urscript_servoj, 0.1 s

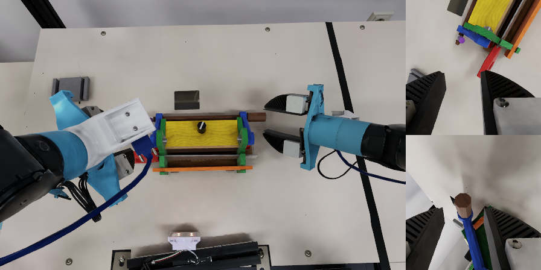R joints -16 96 -37 81 49 -3, 335 -184 62, 46 64 -61, -80 2 -59, 46. L joints -45 76 -63 14 59 17, 261 104 173, 42 -13 -90, -83 -44 -33, 39. Camera 105 -31 619, 34 -1 -94, -3 -100 0
servoj([-0.2791, 1.6743, -0.6372, 1.4138, 0.8495, -0.0491]) # right
rq_move(131) # right
servoj([-0.7824, 1.3251, -1.0964, 0.2366, 1.0316, 0.2998]) # left
rq_move(150) # left

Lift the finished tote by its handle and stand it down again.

rq_move(135) # right
servoj([-0.8938, 1.3339, -1.1569, 0.3257, 0.9873, 0.3686]) # left
rq_move(148) # left
